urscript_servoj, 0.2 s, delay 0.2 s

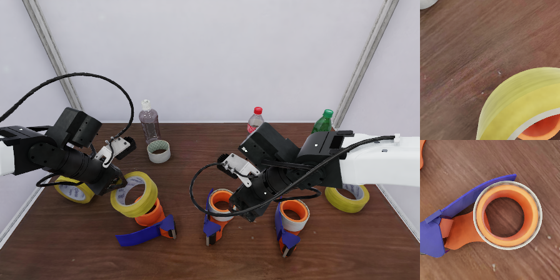R joints 55 94 70 -36 1 3, 235 -69 127, 30 39 -87, 79 -61 0, 69. L joints -25 78 53 -35 8 12, 291 241 127, 39 -33 -86, -64 -77 1, 18. Camera -80 6 575, 77 0 -63, 0 -100 0
servoj([0.9609, 1.6472, 1.2178, -0.6219, 0.0177, 0.0450]) # right
rq_move(65) # right
servoj([-0.4353, 1.3621, 0.9257, -0.6137, 0.1411, 0.2145]) # left
rq_move(205) # left

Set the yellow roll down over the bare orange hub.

rq_move(64) # right
servoj([-0.4527, 1.4226, 0.8071, -0.4537, 0.1149, 0.1891]) # left
rq_move(247) # left
